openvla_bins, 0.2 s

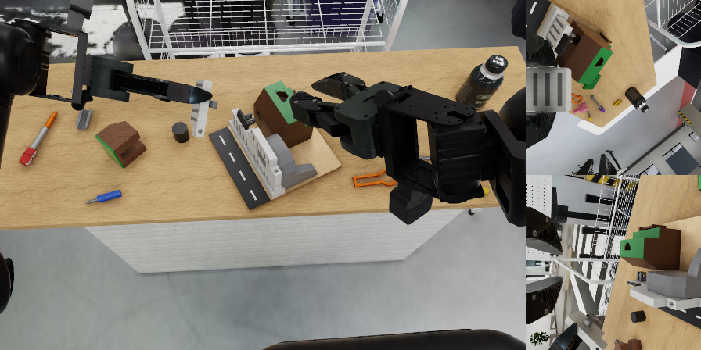R 66 -122 576, -47 -41 78, -84 49 -25, 30. L -100 -130 650, 89 9 45, 42 23 -88, 47. Camera 827, 0 -45 -89

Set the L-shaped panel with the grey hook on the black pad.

128 129 128 128 128 128 82 166 118 121 111 145 81 6
